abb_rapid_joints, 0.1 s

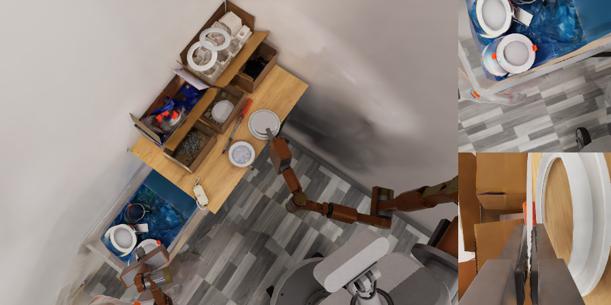R joints -41 95 64 -95 105 -59 -17, 562 -163 27, 96 -22 -18, -17 5 -98, 1. L joints 19 79 -91 -116 -6 125 -17, 432 458 -9, 27 1 -96, -2 -100 -2, 84. Camera 317 171 1295, 20 -13 -97, -56 -83 -1
T_ROB_R: MoveAbsJ [-40.6,94.6,64.0,-95.4,104.5,-59.4,-17.1], vmax, fine, tool0;
T_ROB_R: g_MoveTo 1.0;
T_ROB_L: MoveAbsJ [19.0,79.4,-90.5,-116.4,-5.6,125.0,-16.6], vmax, fine, tool0;
T_ROB_L: g_MoveTo 84.0;

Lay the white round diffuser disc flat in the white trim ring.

T_ROB_R: MoveAbsJ [-40.8,94.2,63.9,-94.5,104.0,-59.1,-15.9], vmax, fine, tool0;
T_ROB_R: g_MoveTo 0.0;
